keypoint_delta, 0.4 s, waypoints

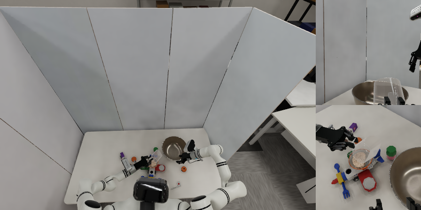R 175 1098 445, -55 82 16, 49 16 86, 49. L -40 1128 460, 84 6 54, 54 1 -84, 17. Camera 1295, 1 75 66, 100 -1 0

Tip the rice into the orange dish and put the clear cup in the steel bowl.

R500500500498499496502501504 L502501497492496514511496485
